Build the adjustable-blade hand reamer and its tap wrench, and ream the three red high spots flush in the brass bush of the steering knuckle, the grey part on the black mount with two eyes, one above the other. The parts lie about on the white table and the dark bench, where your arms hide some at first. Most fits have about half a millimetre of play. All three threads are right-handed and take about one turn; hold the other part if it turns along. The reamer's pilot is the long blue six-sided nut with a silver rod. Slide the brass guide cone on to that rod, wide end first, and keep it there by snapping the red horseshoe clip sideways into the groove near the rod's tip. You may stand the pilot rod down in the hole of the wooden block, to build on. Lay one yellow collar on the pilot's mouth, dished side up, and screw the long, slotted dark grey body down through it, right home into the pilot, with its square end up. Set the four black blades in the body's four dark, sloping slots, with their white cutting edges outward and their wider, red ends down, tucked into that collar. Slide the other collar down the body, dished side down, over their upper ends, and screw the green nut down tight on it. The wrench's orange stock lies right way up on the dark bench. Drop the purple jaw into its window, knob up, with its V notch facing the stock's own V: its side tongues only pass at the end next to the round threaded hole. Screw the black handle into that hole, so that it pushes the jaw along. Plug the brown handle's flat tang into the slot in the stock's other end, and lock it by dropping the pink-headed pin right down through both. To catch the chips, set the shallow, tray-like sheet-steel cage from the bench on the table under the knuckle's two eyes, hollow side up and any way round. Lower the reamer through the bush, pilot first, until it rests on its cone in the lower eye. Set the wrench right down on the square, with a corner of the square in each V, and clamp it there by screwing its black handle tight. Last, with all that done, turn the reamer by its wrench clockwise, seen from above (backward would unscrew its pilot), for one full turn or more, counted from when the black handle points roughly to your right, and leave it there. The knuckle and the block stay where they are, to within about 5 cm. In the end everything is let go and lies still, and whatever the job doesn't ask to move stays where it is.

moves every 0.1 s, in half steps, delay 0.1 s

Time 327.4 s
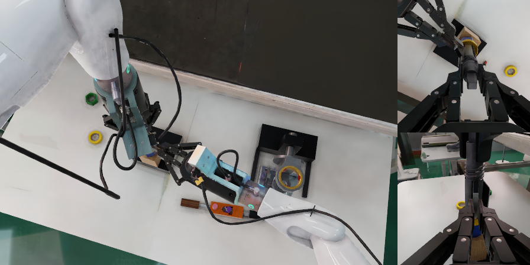C568 R474688315415518549550501587006e579650219 L468676316500600500404500471021e441566276

R496500501
R496500501
R494500501
R494498501
R496498499
R496498499
R496498499
R496498499
R496498499
R496498499
R496498499
R496498499
R496498499
R496498499
R496498499
R496498499
R498496498
R499494496
R499494496
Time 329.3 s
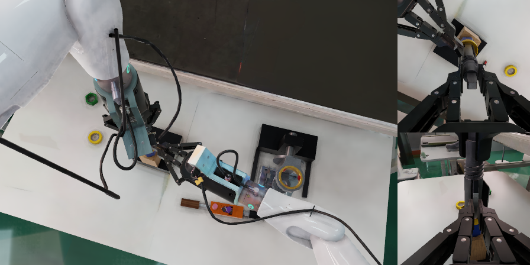C568 R474688315415518549550501587006e579650219 L468676316500600500404500471021e441566276

R501494496500500502495
R501496496
R502498498
hold
